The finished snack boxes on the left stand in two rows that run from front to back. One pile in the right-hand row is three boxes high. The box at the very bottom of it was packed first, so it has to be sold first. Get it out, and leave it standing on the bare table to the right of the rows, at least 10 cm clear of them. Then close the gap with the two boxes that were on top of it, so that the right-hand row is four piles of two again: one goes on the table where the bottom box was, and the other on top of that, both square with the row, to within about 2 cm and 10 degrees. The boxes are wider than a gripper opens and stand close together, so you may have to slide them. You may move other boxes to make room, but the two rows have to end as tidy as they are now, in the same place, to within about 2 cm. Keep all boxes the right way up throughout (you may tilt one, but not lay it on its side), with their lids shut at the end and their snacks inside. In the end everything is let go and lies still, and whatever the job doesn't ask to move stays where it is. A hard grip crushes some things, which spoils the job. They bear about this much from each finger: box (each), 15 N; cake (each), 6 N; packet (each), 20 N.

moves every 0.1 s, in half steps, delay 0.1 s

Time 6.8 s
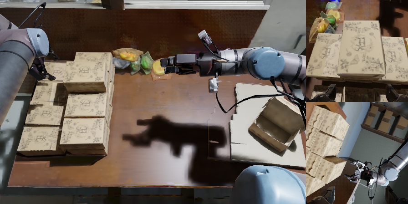C561 R499654364401510506489407466088 L412683380542591502505500400087

R349622575460522535500
R347650569458524527500
R348672563457526519500
R361680548459526509500
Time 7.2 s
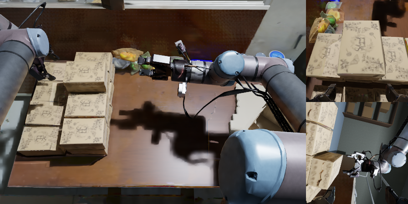C561 R482668373401497514501402482088 L412683380542591502505500400087

R378674535464524503500
R403652521470520498500
R429618513478514496500
R456578507486510497500
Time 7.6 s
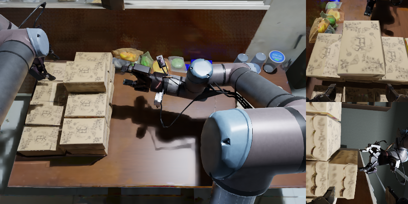C561 R468688377403498523501400497088 L412683380542591502505500400087

R474546504492506497500
R486524501
R494512500
R496506500
